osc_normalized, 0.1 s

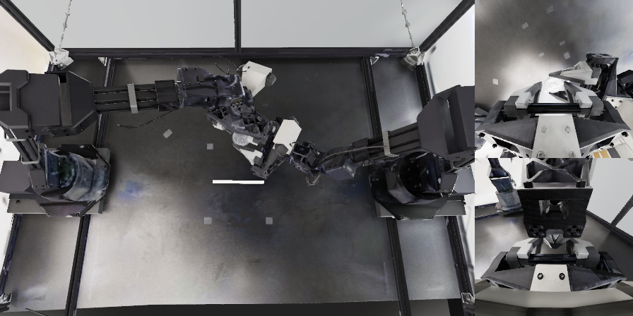R 99 -10 115, 43 87 -25, 90 -44 0, 49. L 104 -10 121, -4 -8 -100, -44 -89 9, 53. Camera -158 -10 809, 28 2 -96, 1 -100 -1

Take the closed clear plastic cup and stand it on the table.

[0.000, 0.000, 0.000, 0.000, 0.000, 0.000, -0.56, -0.003, 0.000, 0.002, 0.000, 0.000, 0.000, -0.59]
